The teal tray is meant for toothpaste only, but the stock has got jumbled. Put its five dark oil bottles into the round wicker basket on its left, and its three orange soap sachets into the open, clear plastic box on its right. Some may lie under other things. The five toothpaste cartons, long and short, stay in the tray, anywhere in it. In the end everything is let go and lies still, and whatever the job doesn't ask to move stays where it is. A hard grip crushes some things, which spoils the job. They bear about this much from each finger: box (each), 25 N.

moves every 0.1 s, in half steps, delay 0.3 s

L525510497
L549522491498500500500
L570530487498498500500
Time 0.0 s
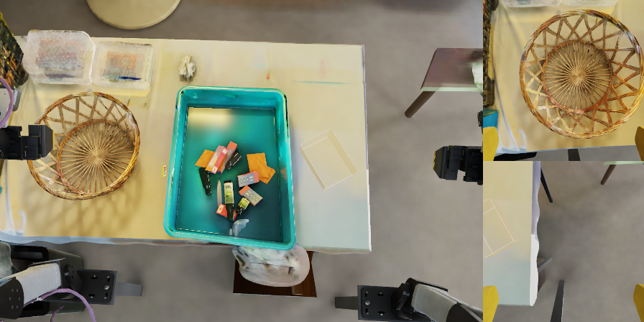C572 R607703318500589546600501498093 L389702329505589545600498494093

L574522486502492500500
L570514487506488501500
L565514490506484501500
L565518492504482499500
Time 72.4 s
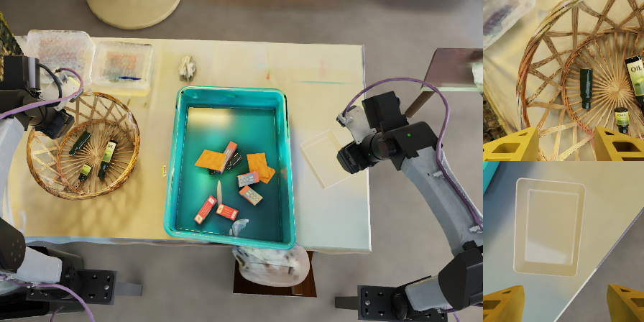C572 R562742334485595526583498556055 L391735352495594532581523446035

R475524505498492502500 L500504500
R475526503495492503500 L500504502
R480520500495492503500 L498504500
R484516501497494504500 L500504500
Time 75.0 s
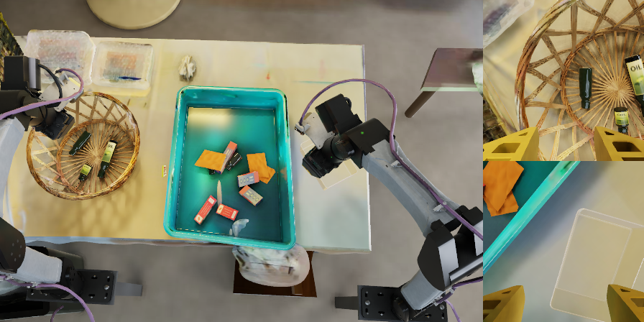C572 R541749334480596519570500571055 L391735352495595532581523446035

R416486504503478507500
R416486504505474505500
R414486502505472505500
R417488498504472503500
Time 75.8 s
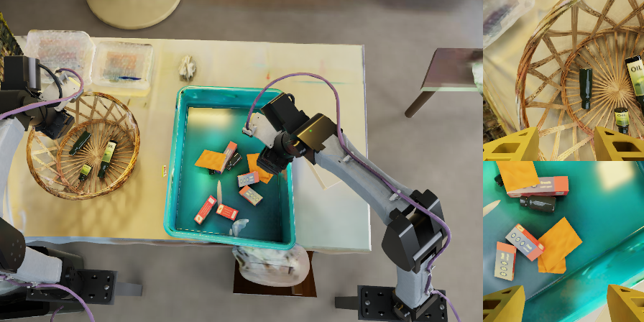C572 R512748336470593519549499587055 L391735352495594532581523446035

R424498494500476500500
R426508492500478500500
R430516491500480498500
R459514490496486497500
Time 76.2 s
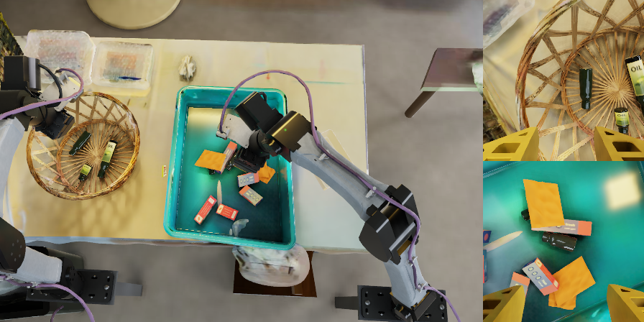C572 R495748337464592517535497594055 L391735352495594532581523446035

R469522494496490497500
R478524496496494497500
R475526501
R480520498
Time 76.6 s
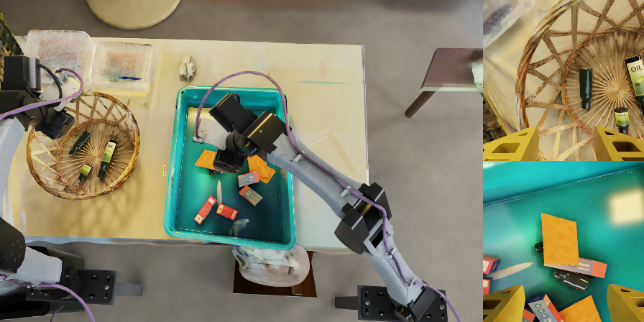C572 R485751336461591515527496596055 L391735352495594532581523446035

R486520497
R496516497
R498514500
R498516502
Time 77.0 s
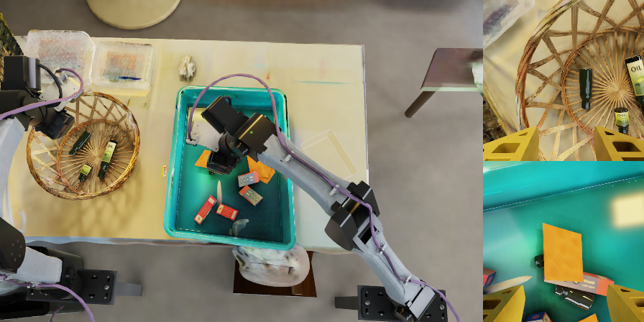C572 R480756337461591514525496597055 L391735352495594532581523446035

R495522503
R493526505
R493528505
R493522505
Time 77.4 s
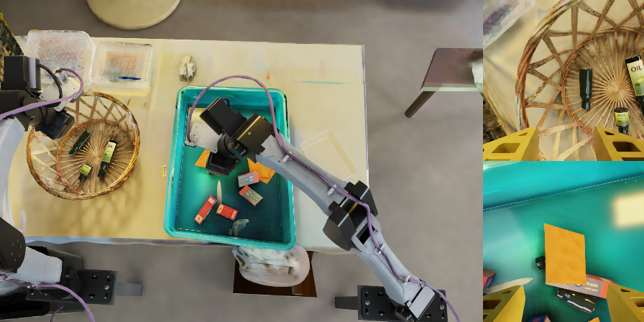C572 R480757337462591513524496597055 L391735352495594532581523446035

R493512505
R493510503
R496510501
R496510501
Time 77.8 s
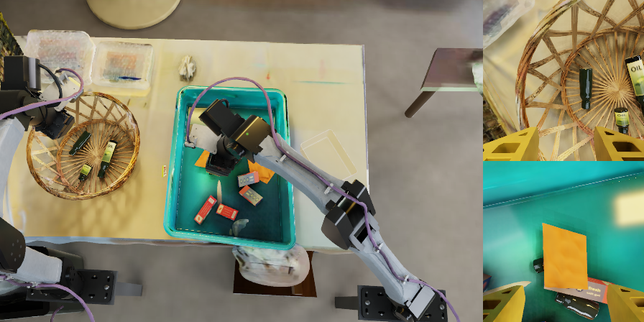C572 R480760337462592513524497597055 L391735352495594532581523446035

R496510501
R498510502
R498506502
hold
hold
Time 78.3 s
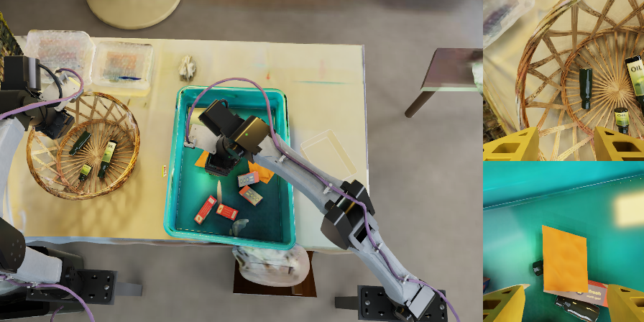C572 R479761337462592513524497597055 L391735352495594532581523446035

hold
R498504502
R494508501500500500500
R493510503
R490508500502498502500
R487502502503498505500
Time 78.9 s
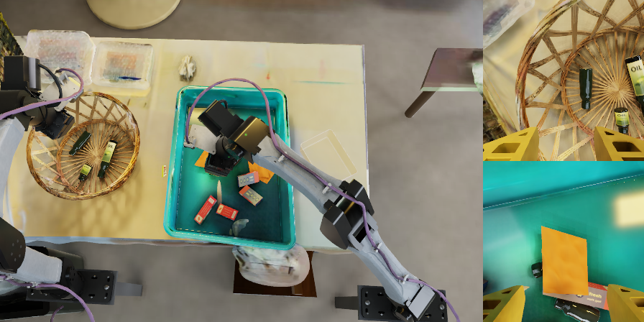C572 R479762337462592512524497597055 L391735352495594532581523446035

R487498502505500507500
R490504500
R490502500
R487488506503500507500
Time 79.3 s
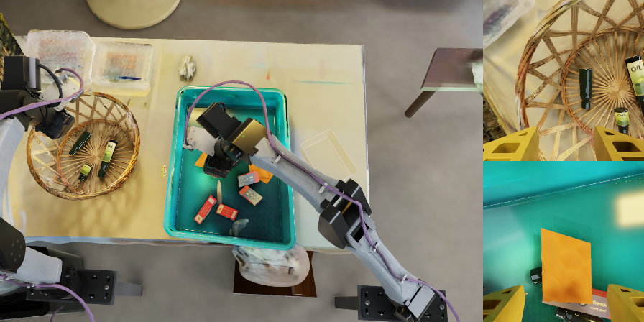C572 R478765337462592512524497597055 L391735352495594532581523446035

R487494506503500507500
R487500506503500507500
R489504504
R489510502
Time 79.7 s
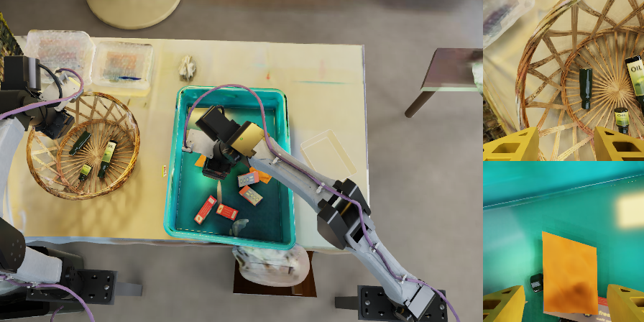C572 R477767337461591512524497597055 L391735352495594532581523446035

R492516500
R492516500
R491514502
R489510504
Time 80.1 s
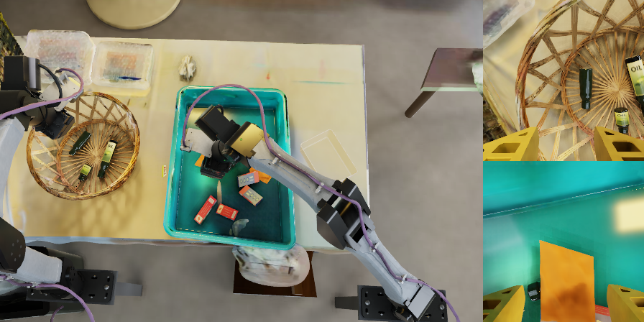C572 R475768338460590514524496597055 L391735352495594532581523446035

R487502506
R484498507
R482494507503500507500
R484490509503500507500
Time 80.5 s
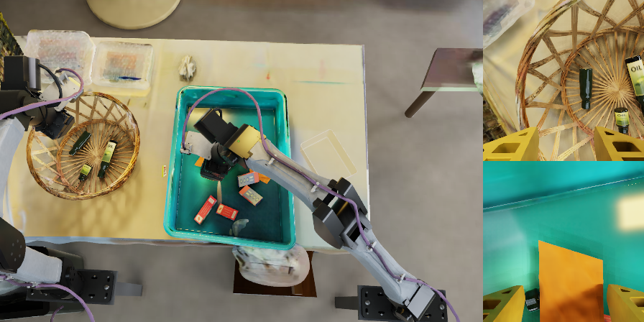C572 R475772337461591512523497597055 L391735352495594532581523446035

R484492511503500505500
R484496511
R486498512
R493496507
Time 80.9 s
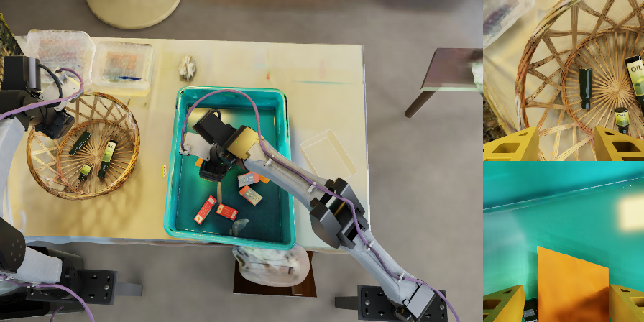C572 R474774338461591512523497597055 L391735352495594532581523446035

R497490504
R500486500
R500486500
R500484500
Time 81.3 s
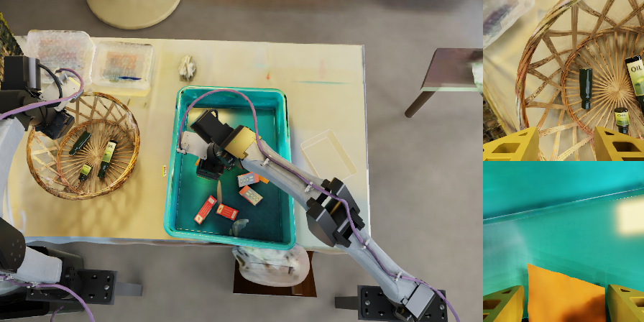C572 R472776339460591513523496597055 L391735352495594532581523446035

R500484500
R502488500
R505494497
R505498497
R505500497
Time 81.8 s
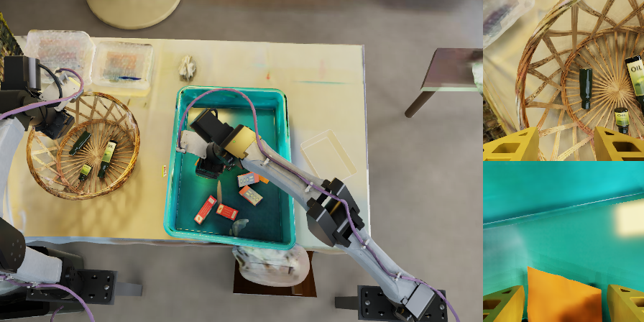C572 R471775340459590514523496597055 L391735352495594532581523446035

hold
hold
hold
R500500500500502500495
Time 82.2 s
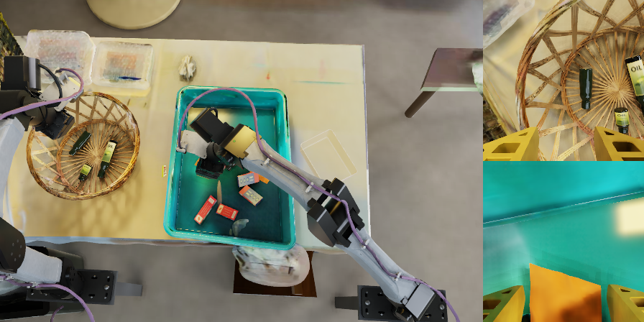C572 R472775339459590513523496597055 L391735352495594532581523446035

R500500500500502500495
R500500500500502500494
R500500500500500500494
R500500500500500500494
R500500500500500500494
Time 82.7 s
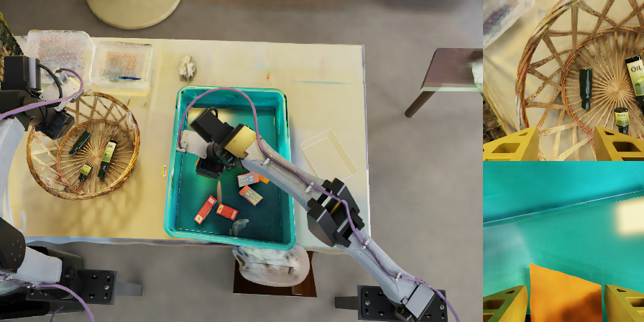C572 R472775339459590513524497597050 L391735352495594532581523446035

R500500500500500500494
R500500500500500500494
R500500500500500500494
R500500500500500500494
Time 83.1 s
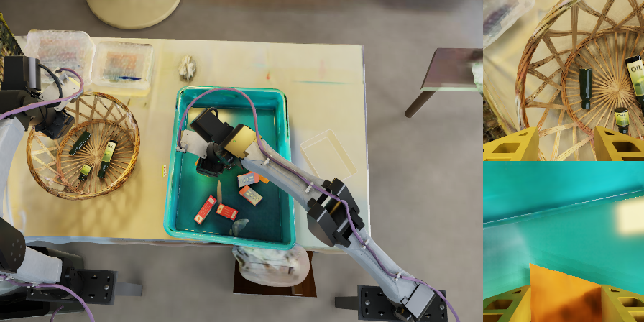C572 R472775339459590513524497597041 L391735352495594532581523446035

R500500500500500500494
R500500500500500500495
R500500500500500500495
R500474500502500502507
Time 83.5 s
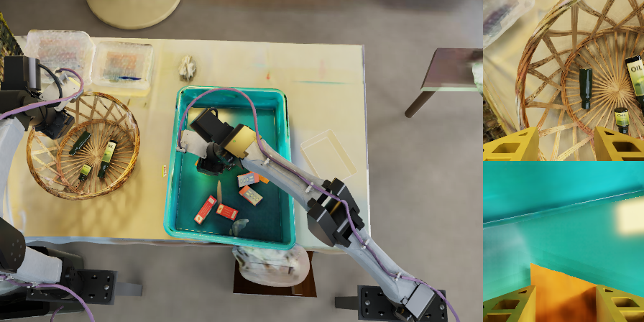C572 R472775339459590513524497597035 L391735352495594532581523446035

R500450500503500505500
R500420500507500507500
R500392502508500510500
R500394502508500512500
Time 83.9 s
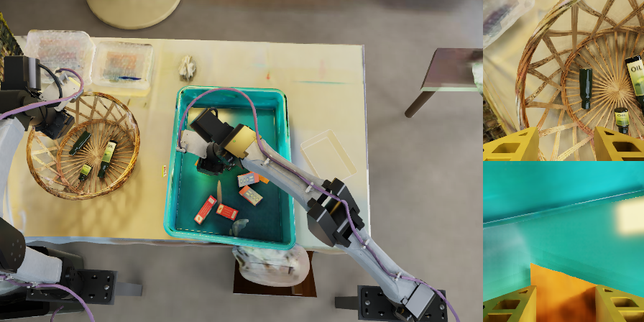C572 R472775339459590513524497597035 L391736352495594532581523446035

R495400505510500512500
R495416505508500512500
R495434503506500509500
R495442503507500507500
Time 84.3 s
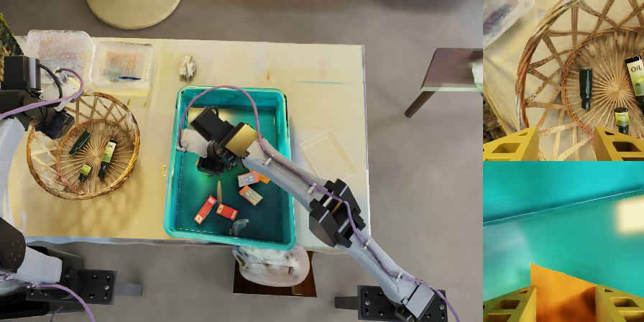C572 R473771339459590513524497597035 L391736352495594532581523446035

R495442505506500509500
R493444507506500509500
R493452507506500509500
R495472503503500505500
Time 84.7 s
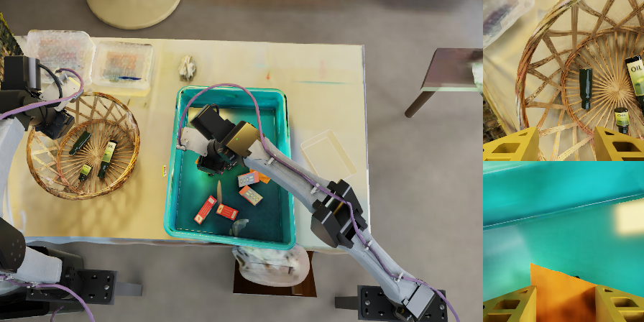C572 R473768339459590514524496597035 L391736352495594532581523446035

R500496500
R500512500
R502518498
R502518498
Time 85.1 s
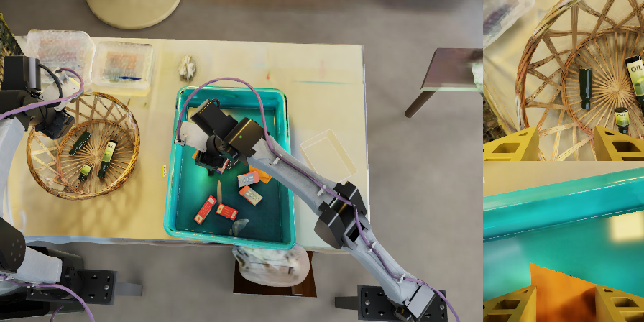C572 R472759340455588517524494597035 L391736352495594532581523446035

R502520498
R502522498
R502522498
R502520500
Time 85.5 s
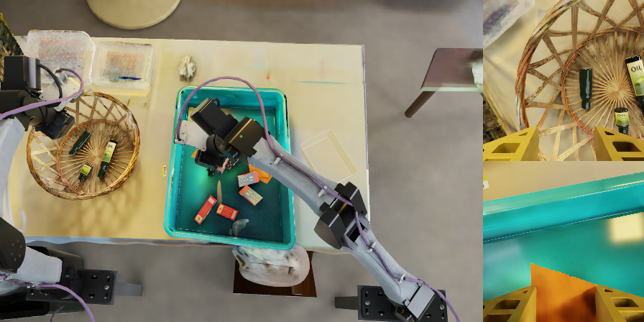C572 R472758339454587517524494597035 L391736352495594532581523446035

R502520500
R502520500
R502518500
R500514500
R500506500
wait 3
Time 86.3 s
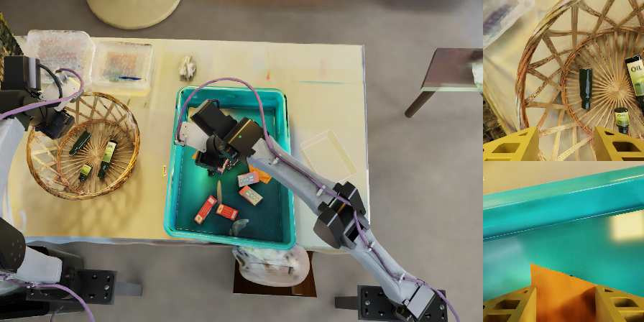C572 R472760339455588516524495597035 L391736352495594532581523446035

hold
R516480501500496498500
R531460500501494496500
R555450498501488494500
R572438497505482493500
R591430503507478493500
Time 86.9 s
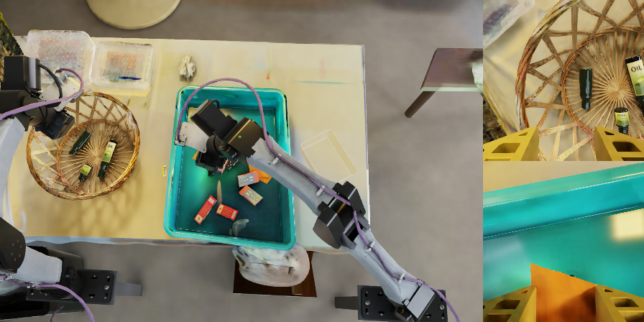C572 R472761339456589515524495597035 L391736352495594532581523446035

R598420508509474496500
R598424508511470496500
R598440500509468494500
R599456492506464491500
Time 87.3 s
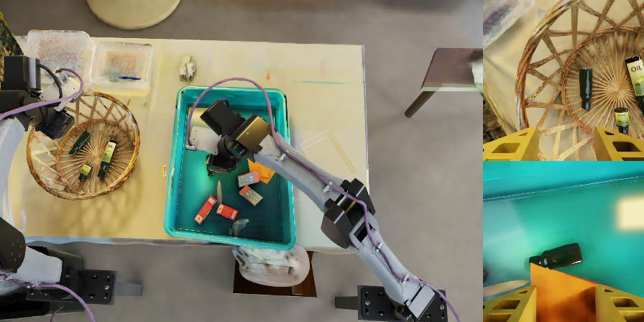C572 R484759338462592510516496599035 L391736352495594532581523446035

R598462488506462491500
R600462488504462491500
R602460489504462491500
R602458489503460493500
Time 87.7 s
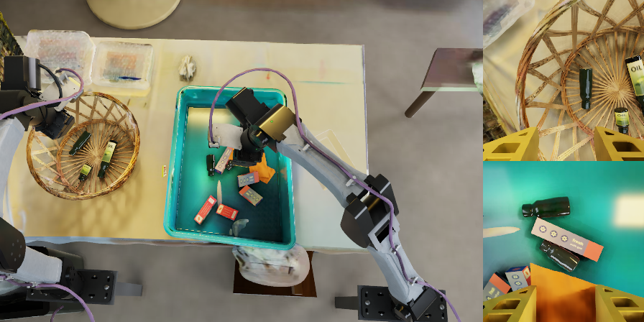C572 R496757339465593507504495600035 L391736352495594532581523446035

R605460485503460493500
R605462481501460492500
R604464479500460492500
R604466479500460492500
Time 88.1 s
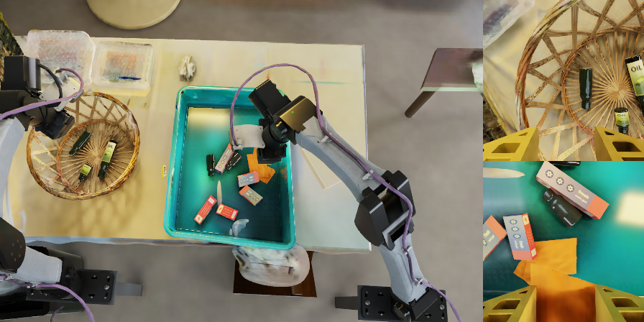C572 R509756340470595501488495599035 L391736352495594532581523446035

R604468475498460491500
R605474473497462493500
R605478473497464493500
R601492472497468493500
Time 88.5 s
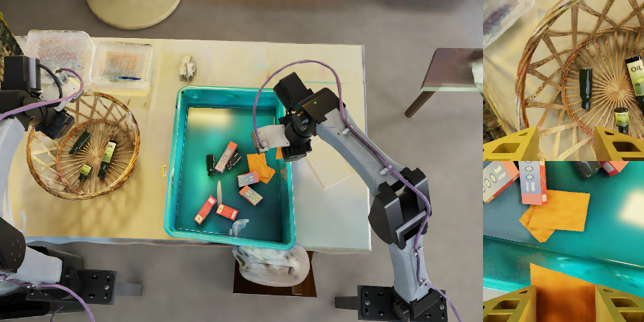C572 R525756340475597496471497596035 L391736352495594532581523446035

R597504474497470495500
R582524475499476496500
R567534480502480498500
R541518489506484499500
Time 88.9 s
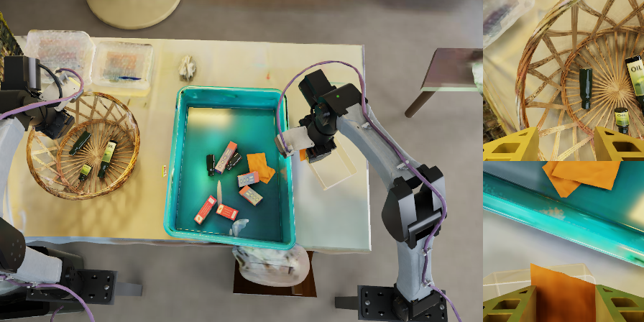C572 R538757339478597491460500592035 L391736352495594532581523446035

R524516501512488502500
R517514507514492503500
R520522502510494502500
R520512504510496500500
